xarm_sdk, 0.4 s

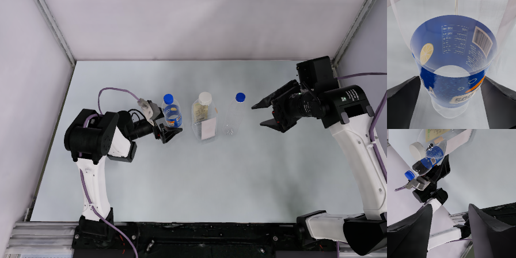R 265 -152 311, 50 36 -79, -63 -47 -62, 48. L 398 106 73, 45 -89 0, -89 -45 -2, 75. Camera -175 16 959, 52 2 -86, 1 -100 -2
right.set_servo_cartesian([264.9, -151.7, 311.0, -141.8, -0.4, -53.4])
right.set_gripper_position(451)
left.set_servo_cartesian([398.3, 106.4, 73.0, -104.7, -88.9, -138.5])
left.set_gripper_position(698)

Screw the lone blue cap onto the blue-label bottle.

right.set_servo_cartesian([265.0, -151.7, 311.1, -141.7, -0.5, -53.4])
left.set_servo_cartesian([380.6, 142.3, 94.3, -101.8, -88.9, -141.3])
left.set_gripper_position(750)
